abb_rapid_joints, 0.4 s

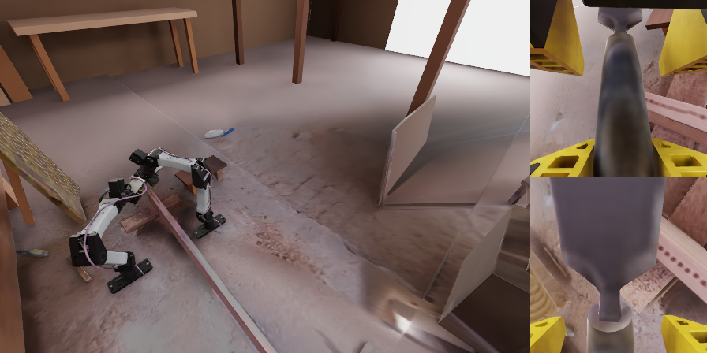R joints 35 82 90 -64 8 91, 301 -50 279, 54 19 -82, -69 -46 -56, 63. L joints -38 59 51 -19 3 36, 271 11 269, 67 -59 -45, -74 -46 -50, 32. Camera -929 185 1176, 57 -53 -63, -68 -73 0
T_ROB_R: MoveAbsJ [34.6,82.0,89.5,-63.8,8.3,91.0], vmax, fine, tool0;
T_ROB_R: g_MoveTo 63.4;
T_ROB_L: MoveAbsJ [-37.6,59.1,51.5,-19.1,3.4,35.7], vmax, fine, tool0;
T_ROB_L: g_MoveTo 31.9;

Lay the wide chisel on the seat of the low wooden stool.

T_ROB_R: MoveAbsJ [34.6,82.0,89.7,-63.9,8.3,91.0], vmax, fine, tool0;
T_ROB_R: g_MoveTo 0.0;
T_ROB_L: MoveAbsJ [-37.6,59.1,51.5,-19.1,3.5,35.7], vmax, fine, tool0;
T_ROB_L: g_MoveTo 0.0;
